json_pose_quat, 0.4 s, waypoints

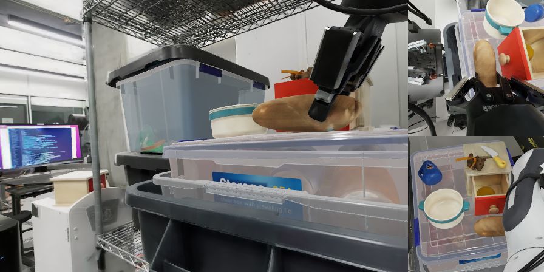R 605 -163 289, 15 47 -87, 99 -10 12, 47. Camera 273 -235 269, 75 66 -2, 66 -75 -5
{"arm": {"position": [0.605, -0.163, 0.289], "rotation": [0.123, -0.708, -0.659, -0.220], "gripper": 0.047}}

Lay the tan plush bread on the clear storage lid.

{"arm": {"position": [0.605, -0.169, 0.282], "rotation": [0.114, -0.713, -0.655, -0.223], "gripper": 0.072}}
